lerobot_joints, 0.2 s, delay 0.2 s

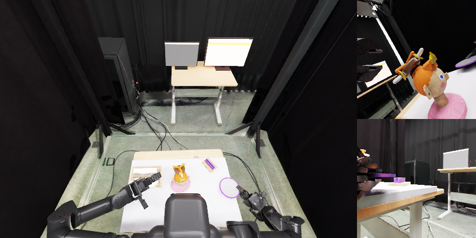R joints -3 -73 61 -68 -140 24 68, 351 -441 39, 81 58 0, 0 0 -100, 6. L joints 89 98 45 -128 -58 12 30, 381 133 221, 51 -86 0, 44 25 -86, 22. Camera -42 38 1211, 68 -4 -73, -3 -100 2
{"right_j1.pos": -2.5, "right_j2.pos": -73.2, "right_j3.pos": 61.3, "right_j4.pos": -68.4, "right_j5.pos": -139.9, "right_j6.pos": 23.6, "right_j7.pos": 68.4, "right_grip.pos": 6, "left_j1.pos": 89.3, "left_j2.pos": 97.9, "left_j3.pos": 45.1, "left_j4.pos": -128.4, "left_j5.pos": -58.2, "left_j6.pos": 12.1, "left_j7.pos": 30.1, "left_grip.pos": 21}

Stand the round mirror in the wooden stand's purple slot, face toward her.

{"right_j1.pos": -0.7, "right_j2.pos": -78.5, "right_j3.pos": 60.6, "right_j4.pos": -75.2, "right_j5.pos": -142.4, "right_j6.pos": 21.8, "right_j7.pos": 67.5, "right_grip.pos": 0, "left_j1.pos": 89.3, "left_j2.pos": 97.9, "left_j3.pos": 45.1, "left_j4.pos": -128.4, "left_j5.pos": -58.2, "left_j6.pos": 12.1, "left_j7.pos": 30.1, "left_grip.pos": 21}
